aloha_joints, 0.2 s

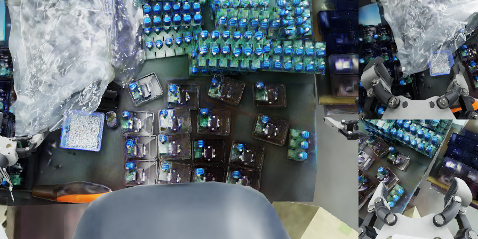R joints -106 -62 136 -114 -31 -45 65, 351 -440 171, 73 32 -60, 40 -92 0, 120. L joints 109 -79 -122 -133 51 -29 -60, 359 349 195, 79 -22 -57, -26 -96 0, 120. Camera 189 -17 1010, 18 -1 -98, -7 -100 0
[1.898, -1.377, -2.133, -2.317, 0.889, -0.504, -1.055, 1.00, -1.850, -1.087, 2.373, -1.992, -0.549, -0.779, 1.139, 1.00]

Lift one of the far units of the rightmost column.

[1.898, -1.377, -2.133, -2.317, 0.889, -0.504, -1.055, 1.00, -1.854, -1.074, 2.360, -1.981, -0.542, -0.810, 1.141, 0.77]
